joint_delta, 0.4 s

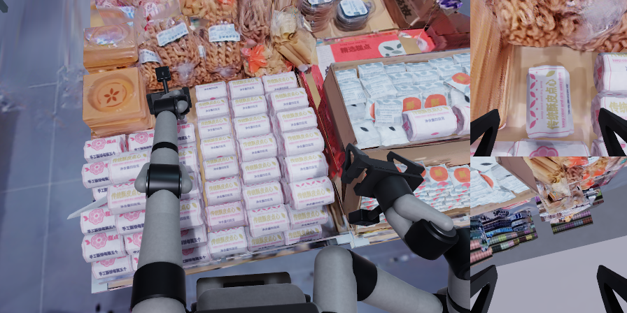R joints 19 67 114 -141 24 -49 -90, 278 -254 512, 92 0 -39, 13 95 29, 89. L joints -66 -6 5 -9 18 31 8, 693 210 163, 67 13 -73, 15 -99 -3, 89. Camera 13 20 1103, 43 -1 -90, -7 -100 -2

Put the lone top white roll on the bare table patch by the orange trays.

done
